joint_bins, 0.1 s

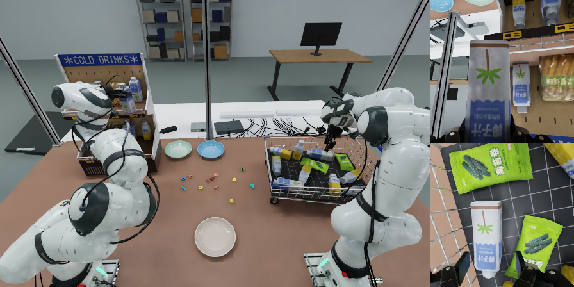R joints -10 9 -7 -118 6 133 90, 585 -686 218, 11 2 -99, -93 35 -9, 63. L joints 72 -65 -54 -132 -107 123 -115, 604 409 570, 88 -26 -39, 28 96 -1, 49. Camera -361 8 996, 79 -3 -61, -4 -100 0

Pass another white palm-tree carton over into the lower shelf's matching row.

128 128 128 128 129 129 128 181 128 127 128 128 129 127 129 28
